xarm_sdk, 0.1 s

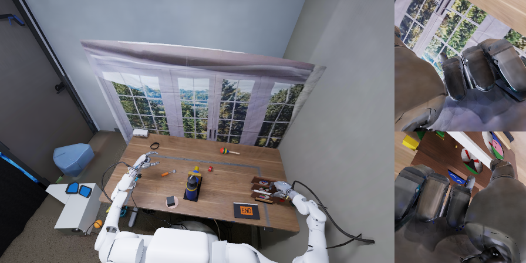R 444 -569 144, 3 18 -98, -98 18 0, 33, tips -45 -148 227, -43 -191 227, -17 -148 123, 4 -150 118, 19 -160 112. L 598 266 240, 29 -90 -34, 95 31 0, 69, tips -77 120 226, -79 203 225, -34 144 124, -13 145 122, 3 152 113. Camera -98 -29 1280, 69 1 -72, 5 -100 4
right.set_servo_cartesian([444.2, -569.2, 143.9, -179.9, 10.4, -100.2])
right.set_gripper_position(294)
right.move_thumb(-45.2, -147.8, 226.6)
right.move_index(-43.0, -190.6, 227.0)
right.move_middle(-16.6, -148.5, 122.7)
right.move_ring(3.7, -149.9, 117.7)
right.move_little(18.9, -160.2, 111.9)
left.set_servo_cartesian([598.2, 265.6, 240.4, 179.4, 70.4, 107.4])
left.set_gripper_position(624)
left.move_thumb(-77.2, 120.4, 225.5)
left.move_index(-79.0, 203.1, 224.9)
left.move_middle(-34.3, 143.8, 124.3)
left.move_ring(-12.8, 145.4, 122.2)
left.move_little(3.4, 152.3, 113.3)

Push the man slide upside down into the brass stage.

right.set_servo_cartesian([443.7, -568.6, 141.5, -179.9, 10.3, -100.1])
right.set_gripper_position(284)
right.move_thumb(-45.5, -147.4, 226.7)
right.move_index(-43.2, -191.2, 227.1)
left.set_servo_cartesian([598.3, 265.4, 240.2, 179.4, 70.4, 107.5])
left.set_gripper_position(647)
left.move_thumb(-77.2, 120.5, 225.5)
left.move_index(-78.8, 202.8, 225.0)
